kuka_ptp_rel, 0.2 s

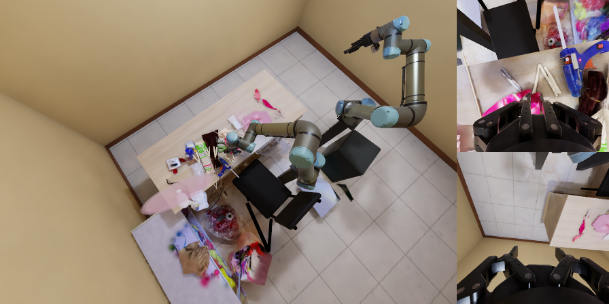R joints 46 -127 110 -96 -70 -40, 374 -355 435, 49 0 -87, -1 100 0, 87. L joints 112 -65 108 -134 -91 40, 477 638 28, 0 1 -100, 29 96 1, 21. Camera 166 965 1449, 22 -21 -95, -69 -73 0

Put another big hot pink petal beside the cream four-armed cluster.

L: PTP_REL {A1 0.23, A2 -0.49, A3 0.15, A4 0.35, A5 0.00, A6 0.23}
L: GRIP(0.0)
